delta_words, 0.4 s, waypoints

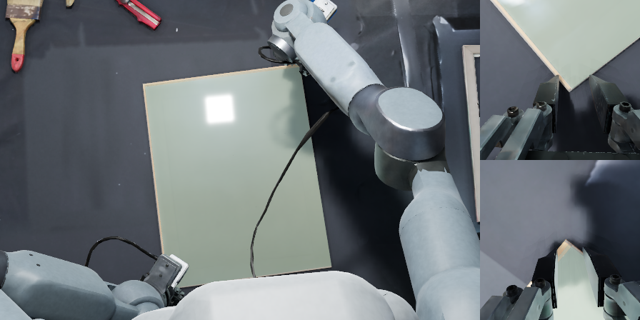R 126 1446 473, 7 100 7, 76 -1 -64, 25. L -142 1444 5, 9 99 14, 85 -1 -53, 28. Camera 1459, 0 98 18, 100 0 0

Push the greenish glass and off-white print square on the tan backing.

R left 4 down 1 near 4 ccw 2 open 13 L right 2 down 1 away 2 ccw 1 open 14
